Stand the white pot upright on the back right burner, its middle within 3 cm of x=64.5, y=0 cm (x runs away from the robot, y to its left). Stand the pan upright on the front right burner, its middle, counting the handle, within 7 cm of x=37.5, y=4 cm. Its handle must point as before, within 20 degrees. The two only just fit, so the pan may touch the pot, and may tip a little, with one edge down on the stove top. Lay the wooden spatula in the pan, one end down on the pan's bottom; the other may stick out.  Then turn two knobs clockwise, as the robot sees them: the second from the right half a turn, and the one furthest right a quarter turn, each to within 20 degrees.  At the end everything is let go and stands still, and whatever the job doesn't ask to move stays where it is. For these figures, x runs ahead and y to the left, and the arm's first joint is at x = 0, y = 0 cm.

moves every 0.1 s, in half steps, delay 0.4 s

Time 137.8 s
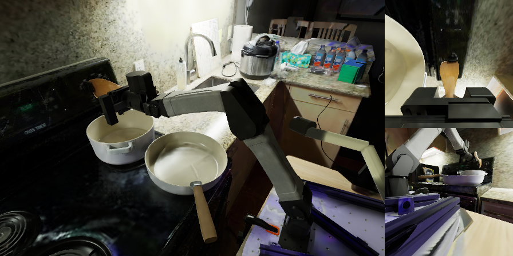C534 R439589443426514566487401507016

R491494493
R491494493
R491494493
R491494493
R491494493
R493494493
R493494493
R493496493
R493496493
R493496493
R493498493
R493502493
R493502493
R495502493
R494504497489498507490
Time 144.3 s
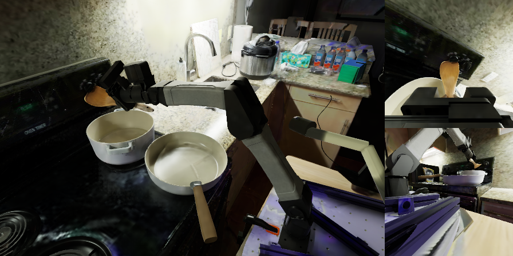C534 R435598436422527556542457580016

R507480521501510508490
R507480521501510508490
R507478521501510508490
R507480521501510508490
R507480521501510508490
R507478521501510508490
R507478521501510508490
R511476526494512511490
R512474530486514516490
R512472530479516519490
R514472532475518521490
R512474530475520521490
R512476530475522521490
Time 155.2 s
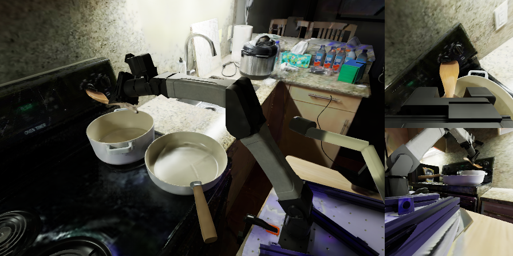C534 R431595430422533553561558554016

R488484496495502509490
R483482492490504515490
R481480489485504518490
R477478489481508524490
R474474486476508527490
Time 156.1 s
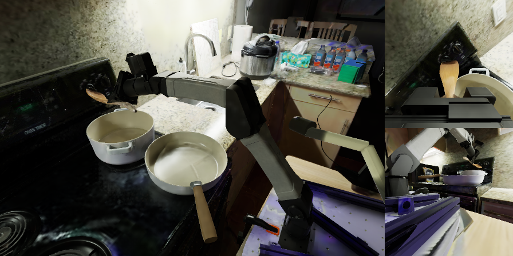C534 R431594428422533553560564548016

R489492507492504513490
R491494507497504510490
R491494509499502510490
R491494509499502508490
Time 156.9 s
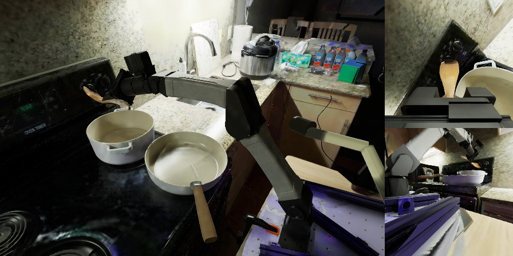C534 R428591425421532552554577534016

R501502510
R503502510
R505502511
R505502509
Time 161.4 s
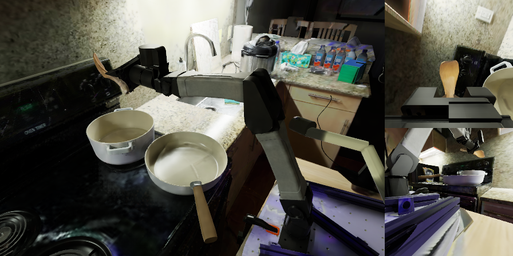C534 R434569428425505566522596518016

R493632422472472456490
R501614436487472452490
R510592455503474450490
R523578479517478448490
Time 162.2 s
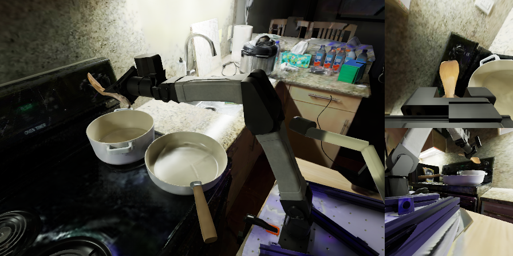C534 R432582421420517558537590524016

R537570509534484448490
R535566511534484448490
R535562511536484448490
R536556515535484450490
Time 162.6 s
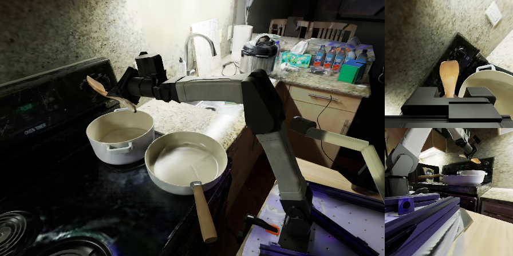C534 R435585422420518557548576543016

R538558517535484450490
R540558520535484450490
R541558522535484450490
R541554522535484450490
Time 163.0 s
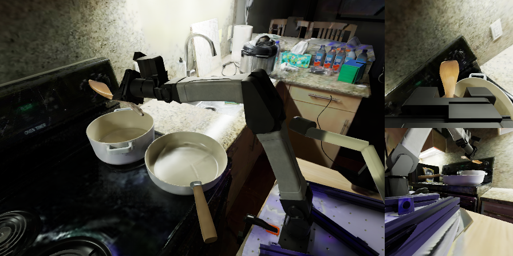C534 R437589425421520558558555560016

R541548522535484452490
R539544522535484452490
R539542524537484453490
R537542523537486455490
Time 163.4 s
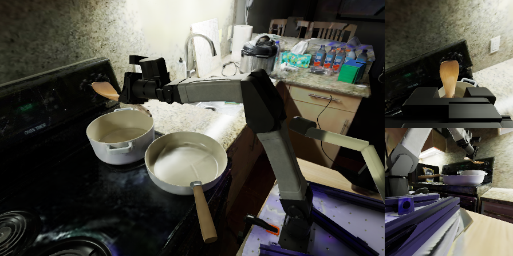C534 R441593430422520559562530572016

R537542525537486455490
R537542525539486455490
R535538527538488457490
R535536527540488457490
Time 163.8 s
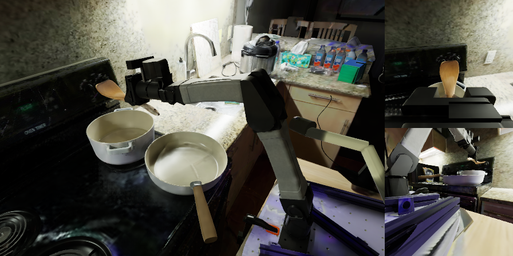C534 R445594435422519560562503579016

R533530527542488459490
R531524527542488459490
R531520527542488459490
R528514528540488459490
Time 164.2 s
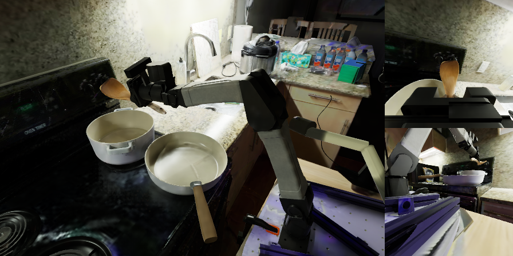C534 R448596440423517562557476578016

R527514526540488457490
R525512526539490455490
R523516523537490453490
R521518521535490450490
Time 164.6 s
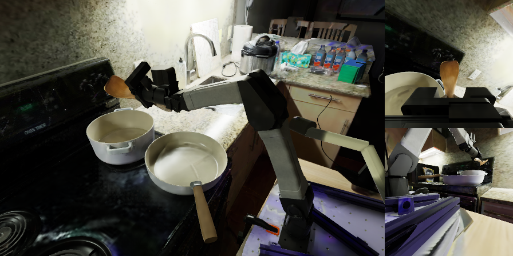C534 R452596445423512563550450570016

R521520521536490448490
R519520521534490448490
R517518521534490448490
R513516520534490448490
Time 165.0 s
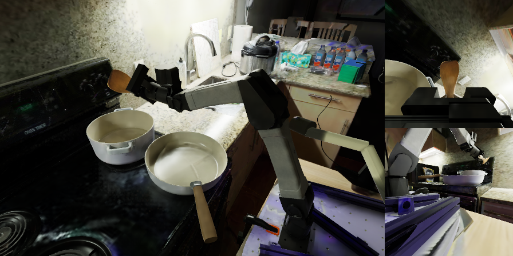C534 R455592450424507564541428556016

R511512520534490448490
R509508519534492448490
R505506519534492448490
R503504519534492448490
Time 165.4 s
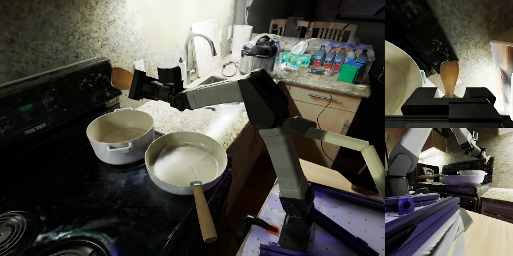C534 R457589454424506565526411539016

R501506518534490448490
R500520514520492456490
R499534510507492467490
R495542505495494475490
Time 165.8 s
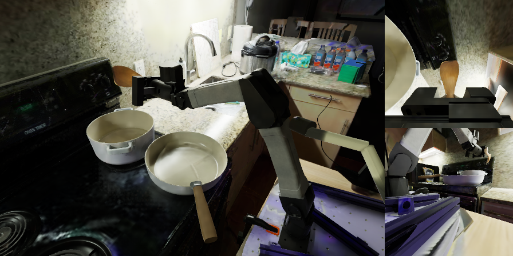C534 R459585456425505566509402518016

R493546505491494479490
R494548503489494480490
R494548503486494482490
R494548503486494484490
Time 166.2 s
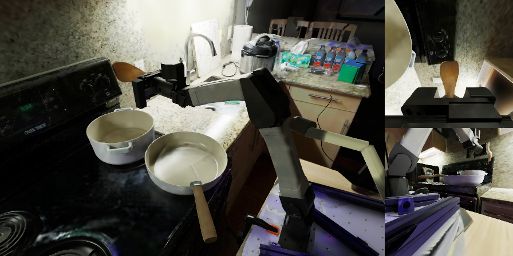C534 R460581458425504566497400502016

R495552505486496484490
R497552504486498486490
R498552502488500486490
R496544501490500488490
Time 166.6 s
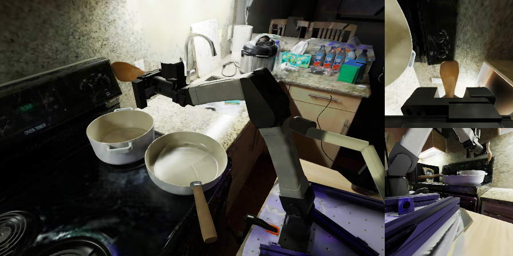C534 R460580458424504565495400500016

R496532501493500493490
R498516500
hold
R500490498
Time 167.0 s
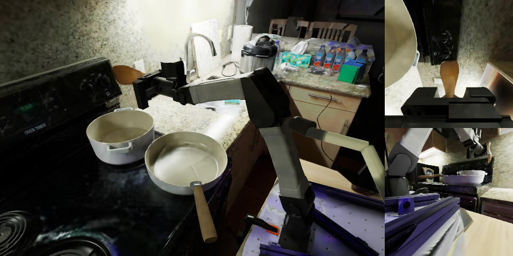C534 R460583458423510564491401504016

R500488498
R500488498
R500488498
R500488498
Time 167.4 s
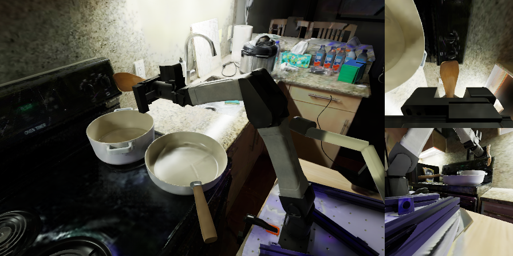C534 R459588458424515563487401507016

R500488500
R502490500
R502490500
R502492498
R500494498
R502496498
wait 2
R489500505
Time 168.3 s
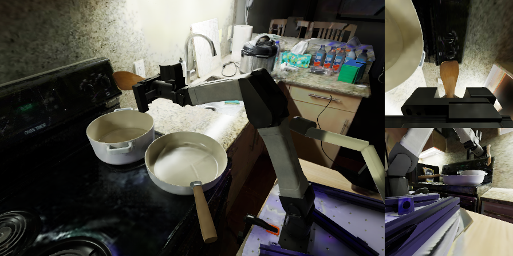C534 R459587459424513563488401506016

R477500509498500502490
R472502512
R469514516
R472540512493500495490
R470554512491500493490
R471556506489500490490
R470550500491500491490
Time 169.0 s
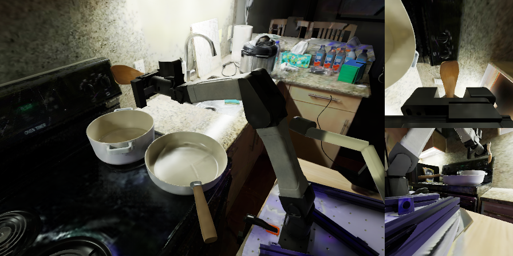C534 R458581460423508564492400504016

R473542492491502493490
R476536486493502493490
R480536485493502493490
R482538487493502493490
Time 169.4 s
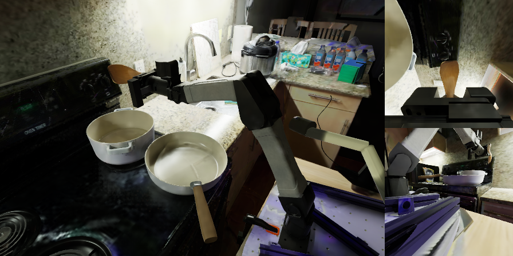C534 R455583461423508563492400504016

R485538492493502493490
R485538490493500493490
R484538486493500493490
R480538483493500491490
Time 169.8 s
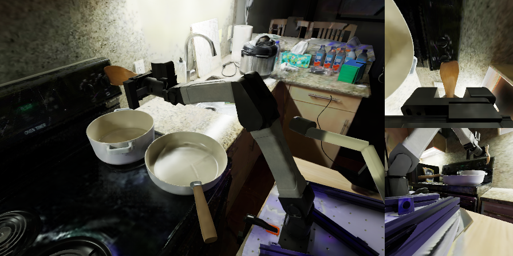C534 R452583459423509563493400504016

R482538483493498491490
R482538485493496493490
R482538487493496493490
R482538487493496493490
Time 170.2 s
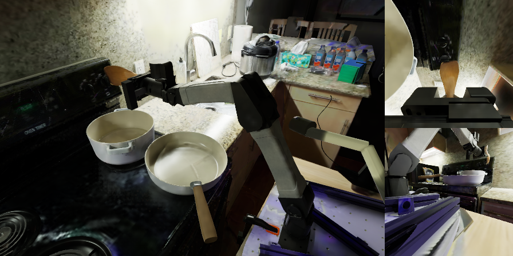C534 R452583458424509565493400505016

R484538488493496493490
R483538490493494491490
R483538490493494491490
R483536490493494491490
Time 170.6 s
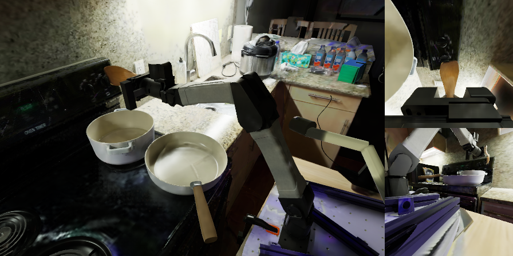C534 R452583457425509566493400505016

R485534490495494493490
R485528492495494495490
R485518490497494495490
R487512490498494498490
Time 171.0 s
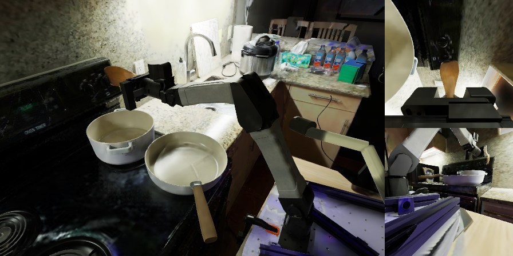C534 R452583457426509566492400505016

R487504490500494498490
R488500488500494500490
R489500490500494500490
R489500490500494500490
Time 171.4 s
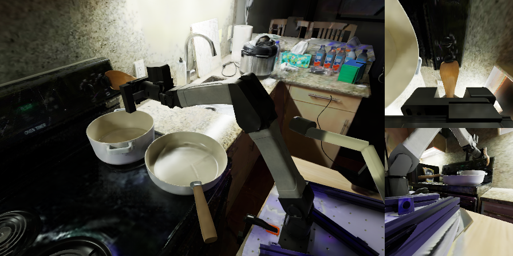C534 R451587458426512566490401508016

R489500490500494500490
R489500490500494500490
R489500490500494500490
R491500491
R491500491
R491500491
R491500493
R491500493
R491500493
R491500493
R492502497491496507490
R496504501484498514490
R494504501475498519490
R494504501471498522490
R494504501468500526490
R494506499468500528490
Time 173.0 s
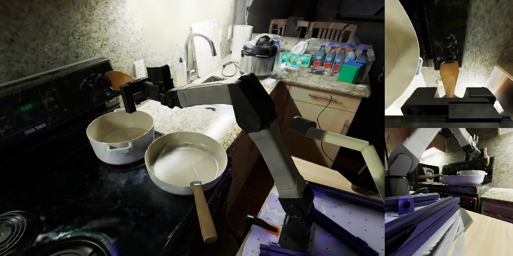C534 R451587457426513566491401509016

R494504499468500530490
R494502499468500530490
R494494499477500523490
R496484501487500518490
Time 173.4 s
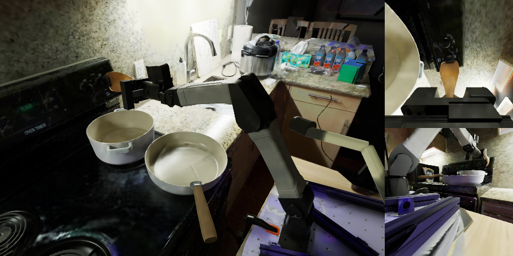C534 R451589457426515566499402521016

R497472504496500516490
R499462506502502514490
R501458506504502513490
R501458506504502513490
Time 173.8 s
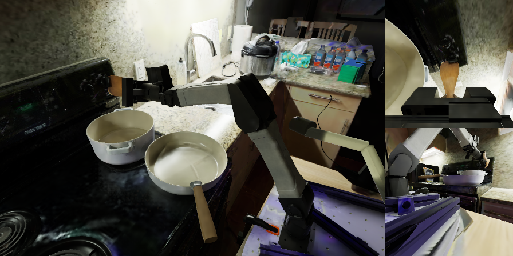C534 R451594457425519564507407536016

R501458508504502513490
R499458506504502513490
R499458508497502518490
R499458510488504525490
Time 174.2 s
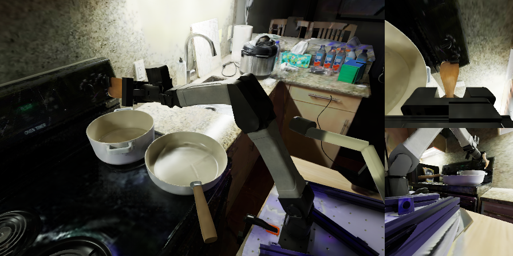C534 R450595456425520563508408538016

R499458510482506530490
R501460510479506533490
R500462512479506537490
R500464512479508537490
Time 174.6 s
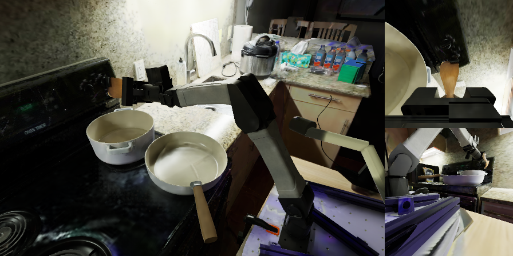C534 R450595456425520563510409540016

R502460514485508532490
R503456519494506525490
R505454521501506520490
R505452521504506517490
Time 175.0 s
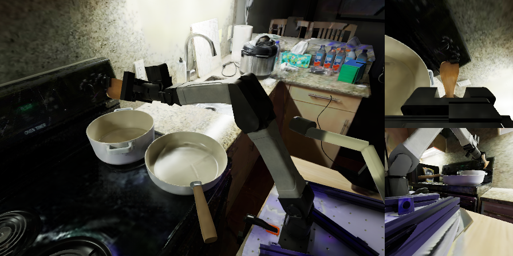C534 R450597455424522562518416552016

R505450523506506517490
R507450523508506515490
R507452523508506515490
R507452523508506515490
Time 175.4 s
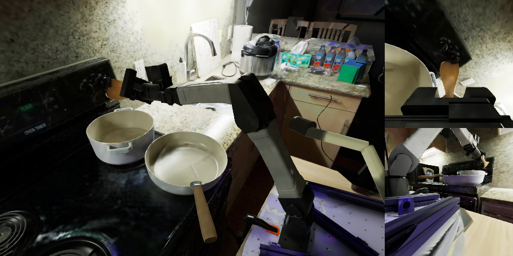C534 R449598454424522561523422558016

R507450523510506516490
R507450523510506516490
R507450523510506516490
R507452523510506516490
R507450523510506516490
R507452523510506516490
R505456521499508522490
R505460521490508529490
R503462519481510536490
R504464517478512539490
R504466517476512541490
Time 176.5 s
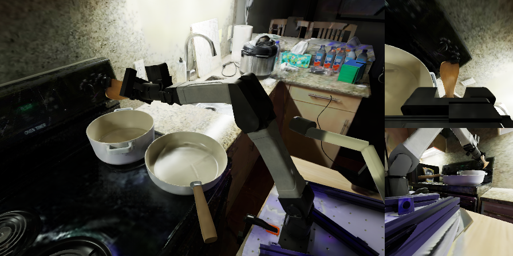C534 R449598454424522561524422559016

R503466519474514541490
R507464521483512534490
R509460525494512527490
R512458530501512520490
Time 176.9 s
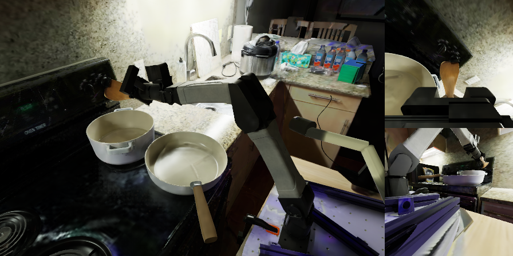C534 R448599453423523559531432567016

R512456532506512517490
R514454532508512517490
R514454532508510515490
R514454532508510515490
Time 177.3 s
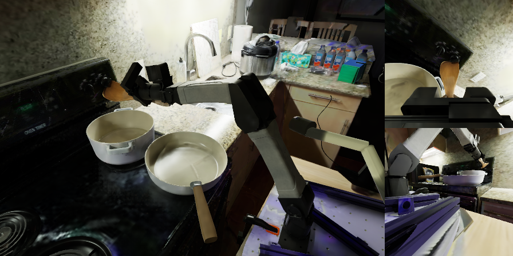C534 R448600451422523558538444573016

R514456532508512515490
R514454532510512516490
R514454532510512516490
R512458530501514522490
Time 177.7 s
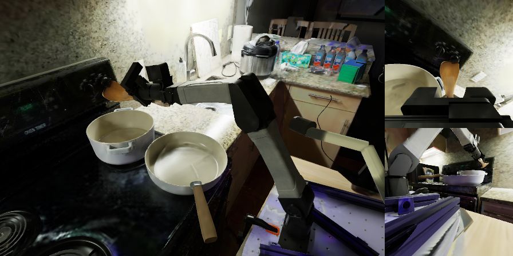C534 R447600451422523558538445574016

R512460528490514529490
R511462526483516534490
R511464526479518537490
R511464526476518539490
R511466526474520539490
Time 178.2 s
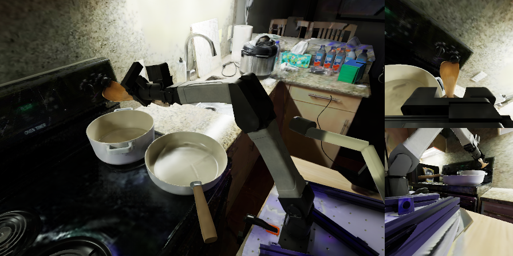C534 R447600451421523557539447575016

R512464530485518532490
R515462534494518525490
R518460541501518520490
R520460543506518517490
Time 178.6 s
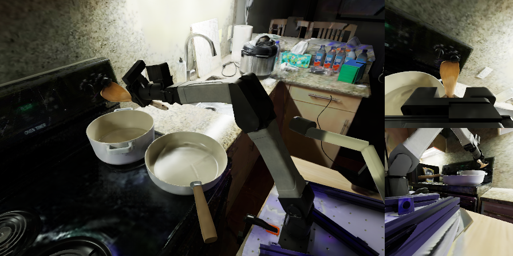C534 R446601449420523556546463581016

R522460544508518515490
R522460545508518515490
R522460545510518516490
R522460545510518514490
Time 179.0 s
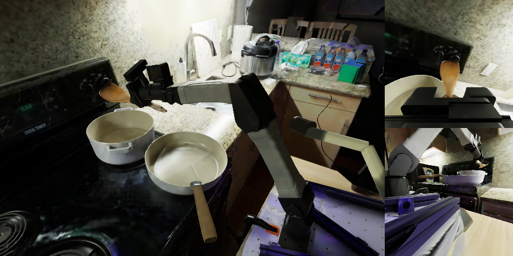C534 R445602447419523554548472583016

R520462543501520520490
R518464541492520527490
R517466537483522534490
R517466537479524535490
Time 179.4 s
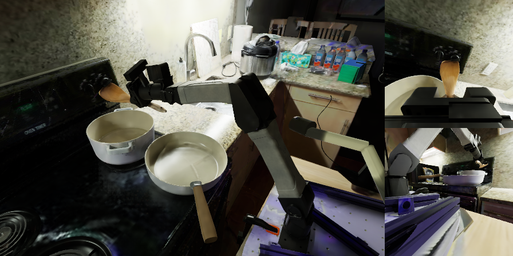C534 R445602447419523554548473583016

R517466539477526537490
R522462547477532537490
R530460561488536531490
R540458574496538526490
